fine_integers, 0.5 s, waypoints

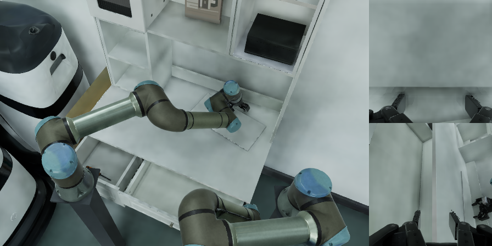R 25 -155 63, 85 23 -47, 51 -17 84, 45. L 682 -248 2, 37 -23 -90, 53 85 0, 88. Camera -522 -57 1482, 58 6 -81, 10 -99 0
2530,-15523,6307,16890,16232,12331,4549,68163,-24781,196,7514,25946,-1721,8760

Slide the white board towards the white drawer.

2531,-15521,6306,16879,16214,12343,4608,67116,-24092,395,7505,25917,-1752,8751
